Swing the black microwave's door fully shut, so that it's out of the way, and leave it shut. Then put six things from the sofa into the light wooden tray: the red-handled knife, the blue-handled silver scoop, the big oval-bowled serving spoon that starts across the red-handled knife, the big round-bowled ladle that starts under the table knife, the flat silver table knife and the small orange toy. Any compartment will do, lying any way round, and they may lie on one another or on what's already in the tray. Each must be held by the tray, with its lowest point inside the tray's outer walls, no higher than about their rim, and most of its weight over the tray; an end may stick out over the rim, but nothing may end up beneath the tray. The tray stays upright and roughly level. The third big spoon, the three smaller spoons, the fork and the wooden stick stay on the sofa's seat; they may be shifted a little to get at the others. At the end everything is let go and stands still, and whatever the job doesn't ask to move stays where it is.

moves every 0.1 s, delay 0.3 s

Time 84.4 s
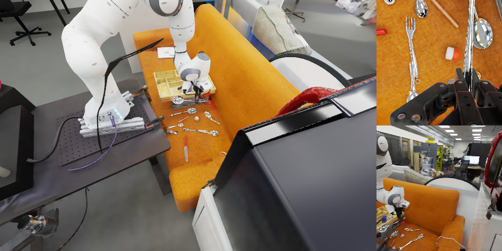C554 R513712451493600503517498599012e471547425

R505491537497488500490
R505494529497490500490
R506497532497490500490
R507501533497489499490
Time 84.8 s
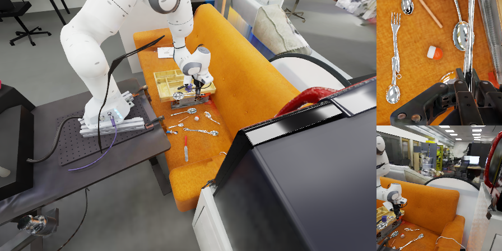C554 R514709463493600503506498600012e468547429

R508503538497488499490
R508504530497490499490
R508506532497490499490
R509507534497489499490
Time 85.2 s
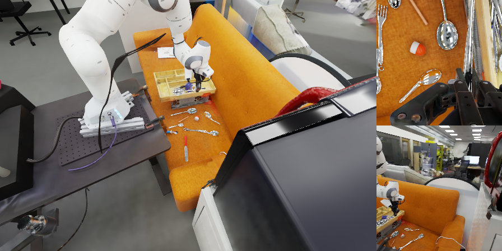C554 R515707476493600502494498600011e465548434

R510507538498488499490
R511514540498489499490
R511520540498491499490
R509520529498493500490
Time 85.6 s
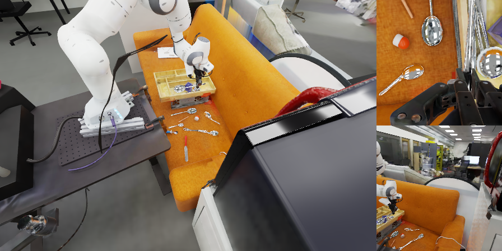C554 R515707486494600501486498599011e464552437

R509526519498495500490
R508529511498497500490
R508526506498498500490
R507524503498498500490
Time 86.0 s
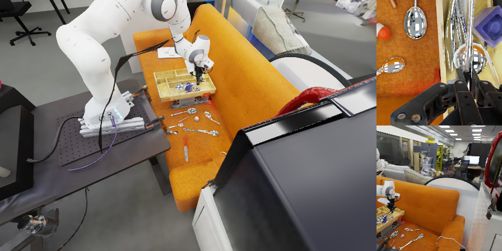C554 R517711499494600501478498598011e463561442

R506520502498498499490
R505516501498498499490
R505512500498498499490
R505510500498498499490
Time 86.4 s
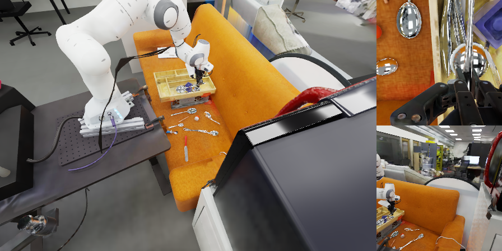C554 R517719500494600501478498598011e464569444

R506507500498498499490
R506508500498498499490
R505509499498498499490
R505509499498498499490
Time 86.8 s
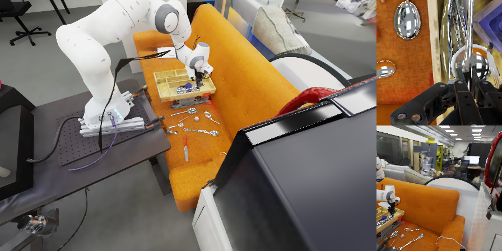C554 R517723501494600501478498598011e464573444

R505507499498498499490
R505504499498498499490
R505502499498498499514
R505501499498498499510
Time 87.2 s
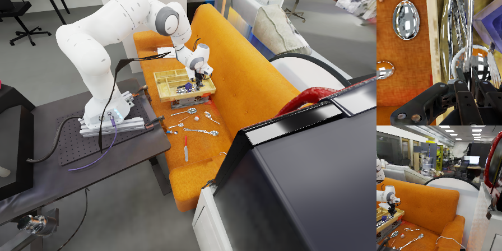C554 R517725501494600501478498598011e464574444

R505501499498498499510
R505501499498498499500
R504501498
R503501498
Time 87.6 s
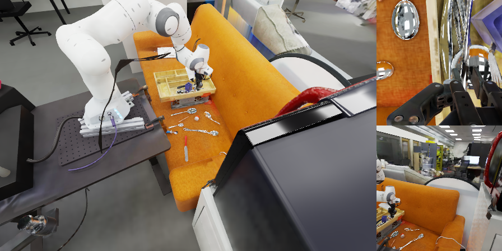C554 R517726501494600501478498597021e464575444

R502501498
hold
hold
hold
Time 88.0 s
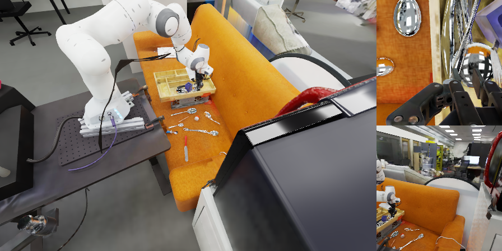C554 R518726501495600499476500597021e464576444

hold
hold
hold
hold
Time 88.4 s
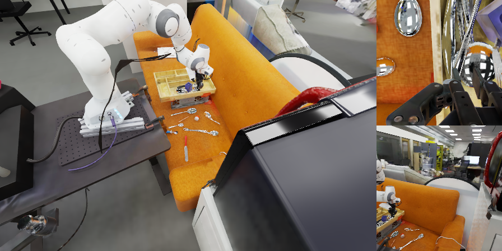C554 R519726500495600499476500597021e464576444

hold
R500494500
R500488500
R499476498
R498464495500502500500
R495456483500508500500
R489453471499513501500
R483458457499518501500
R480465449500522501500
R480475457501518501500
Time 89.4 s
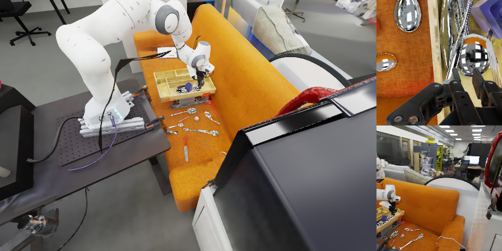C554 R520722501496600500479500598021e464573444

R479482455502519501504
R479487455502521500500
R482489463502518500500
R482492459502519499500
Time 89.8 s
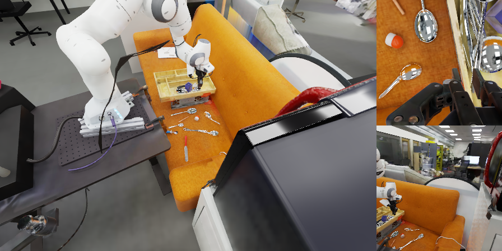C554 R519714491496600497496503600021e464561442

R483494457502521499500
R485493464502518499500
R484496460501519499500
R484498458501522499500
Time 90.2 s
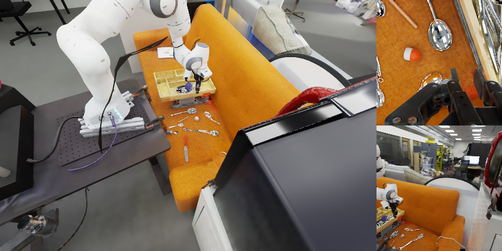C554 R515715479496600498516503599025e464556440

R486496465502518499500
R486498461502519499500
R486499458502521499500
R486497466502518499500
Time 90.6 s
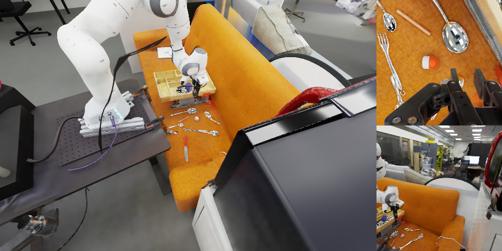C554 R512718468496600498535503594025e465555438

R484500464502520499500
R483502462502522499500
R485501468501518498500
R485503464501519498500
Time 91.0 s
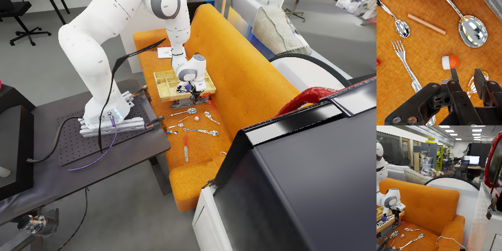C554 R511720457496600499551503586025e468555435

R485506461501521498500
R486506467501518498500
R485508463501520498505
R485510460501522498505
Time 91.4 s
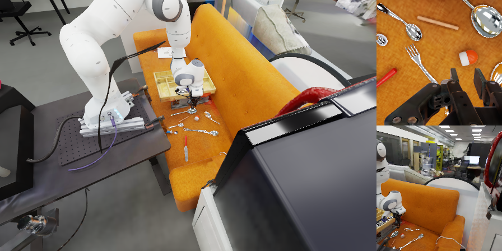C554 R508722449496600499564503577025e470555432

R486507466501518498505
R486508463500519498500
R485509460500522498500
R486506466500518498500
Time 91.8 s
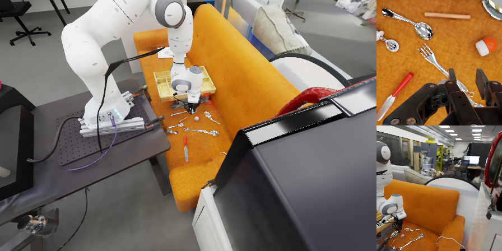C554 R506726439497600500578502563030e474558427

R485507463500519498500
R484508460499521498500
R485505466499518498500
R484506463499520498500
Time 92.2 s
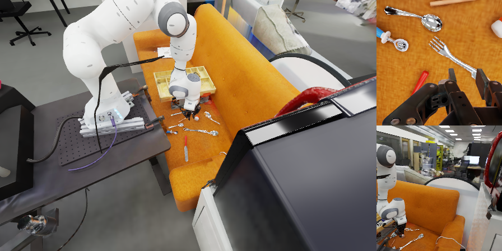C554 R503730427497600500589502546030e479562419

R483507460499522498500
R485504466499518498500
R484508464499518498500
R484511463499518498500
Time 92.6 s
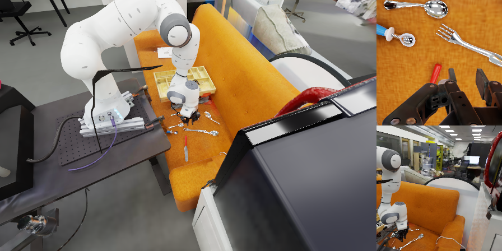C554 R501734419498600500595502531030e482565412

R485510469499516498500
R486514474499512499500
R489516480499508499500
R493517485499506498500
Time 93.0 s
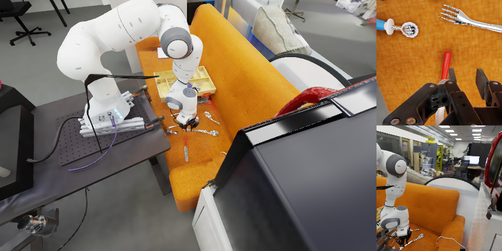C554 R499738407499600501599501511030e485570401

R495516489499504498500
R495514491499503498500
R496510493499502498500
R497507494
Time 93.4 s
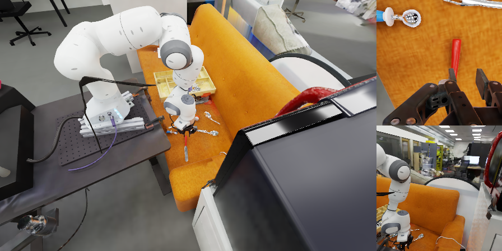C554 R496743401498600500600502502030e487576395

R497505494
R497505493
R496506493
R496507492
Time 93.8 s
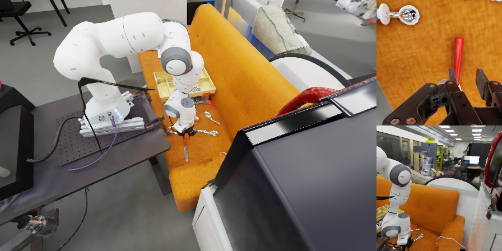C554 R495747399498600500600502500030e487580393

R496505493
R497502493
R497500494
R497498495
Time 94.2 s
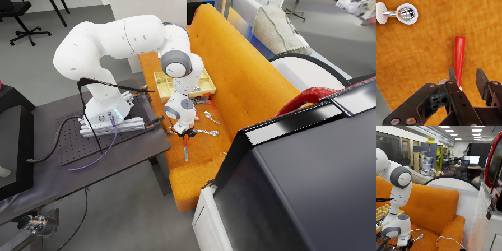C554 R495750399498600500600502499030e487583393

R497497495
R497496495
R496497496
R495497498
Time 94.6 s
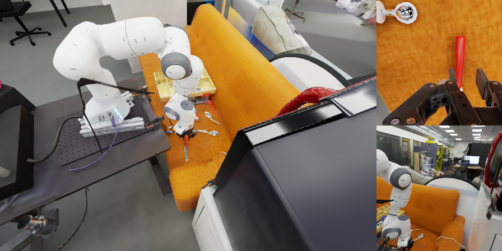C554 R495751398498600500600502499030e487584392

R495496500
R496496501
R498496501
R499497501
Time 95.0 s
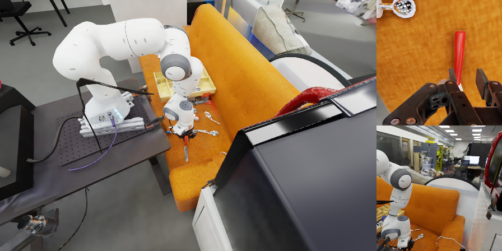C554 R495751397500600499600500500030e487585391

R500497500
R501497500
R501497500
R501497500
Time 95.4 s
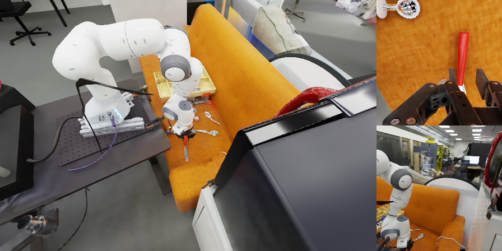C554 R494751397500600499600500500030e487584391

R501497500
R501497500
R501497500
R500498500
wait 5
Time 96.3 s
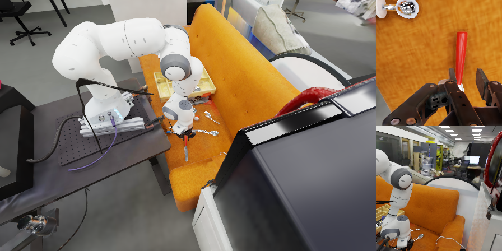C554 R495750397500600499600500500030e487584391

hold
R501508500
R501514500
R501516500
R502520500
R503524500
R504526499
R503527499
R502527498
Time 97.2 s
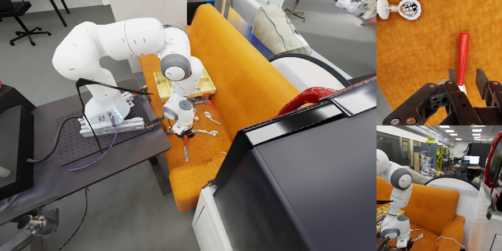C554 R494750397499600500600501500030e487584391

R502527498
R502524497
R502522497
R502520497499500499492
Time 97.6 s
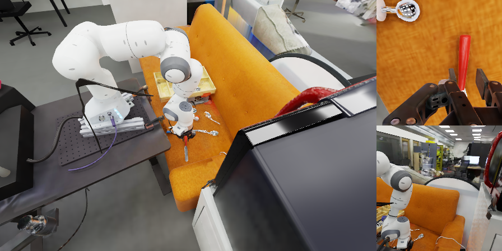C554 R494753398499600500600501500030e487587391

R503519498499500499492
R503518498499500499493
R503518498
R502517498
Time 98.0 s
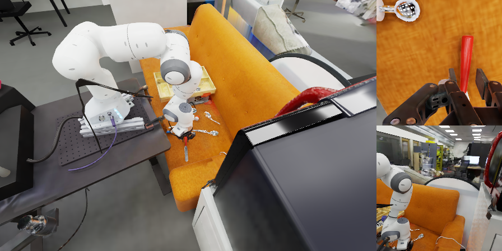C554 R494755398499600500600501500026e486589391

R502517498
R502516498
R502516498
R503515498
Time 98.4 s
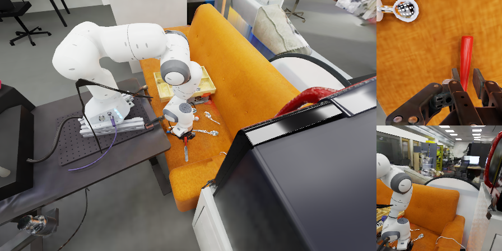C554 R494756398499600500600501500023e486589391

R503511498
R503506499
R502501501
R502498501
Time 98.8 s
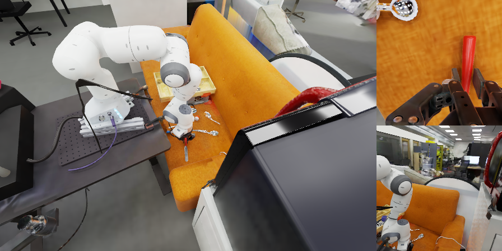C554 R494759397499600500600501500023e486592391

R502497501
R502496501
R502496501500500499477
R502496501500500499477
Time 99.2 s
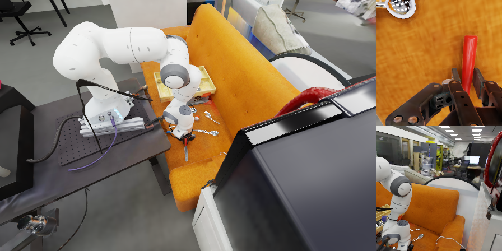C554 R494760397500600499600500500023e486594391

R502496501500500500478
R499496501500501500487
R499496501500501500487
R499496500500501500487
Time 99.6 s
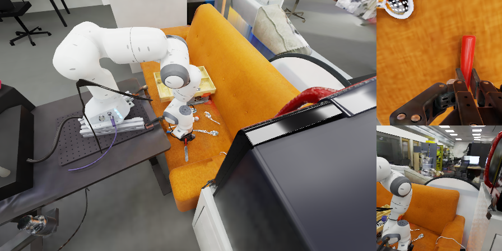C554 R494760397500600499600500501013e486594392

R499496500
R499496500
R499496500
R499496500
R499493500
R499490500
R499480501
R500470502
R501456506
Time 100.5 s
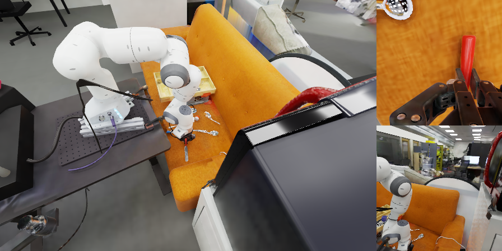C554 R495760397500600499600500500013e486593392

R502444510
R502437512
R501435513
R499444511
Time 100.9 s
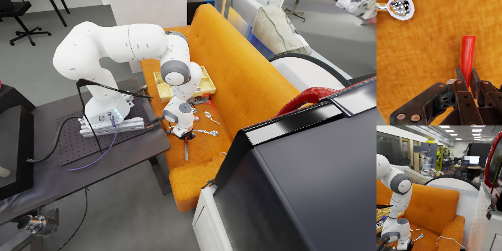C554 R495755398501600499600499500013e486588392

R496456509
R494472505
R493484502
R494491500
